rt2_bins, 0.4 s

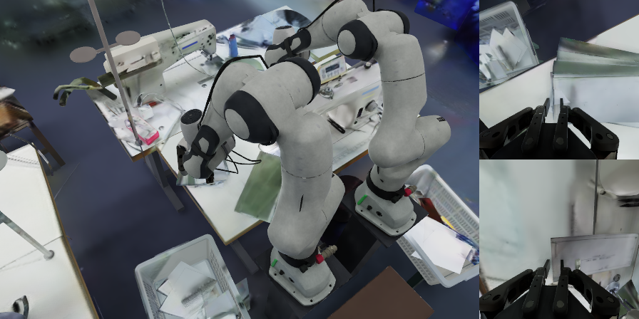R 577 -228 18, -26 11 -96, -96 6 26, 27. L 415 254 28, -4 -9 -99, 91 -41 0, 27. Camera -240 572 1121, 49 -34 -80, -57 -82 -1

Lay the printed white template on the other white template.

0 128 128 128 129 128 127 254 128 127 127 128 128 128 255
